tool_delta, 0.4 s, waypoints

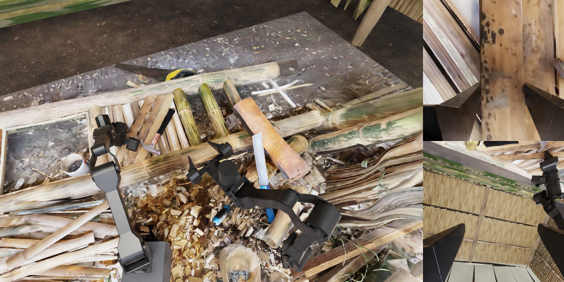R -36 722 444, -58 11 81, -77 26 -58, 85. L -423 977 649, 9 88 47, 96 6 -29, 43. Camera 1100, 1 83 56, 100 -1 0

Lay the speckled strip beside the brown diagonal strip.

R500500500500500500499 L497500506500500500457
